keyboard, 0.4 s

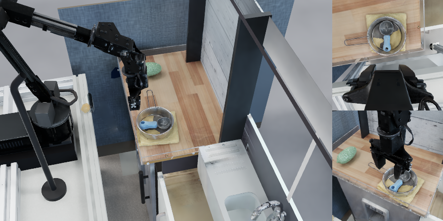R -76 694 659, 2 100 1, 5 1 -100, 44. Camera 814, 0 75 67, 100 0 0

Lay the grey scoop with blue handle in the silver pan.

-
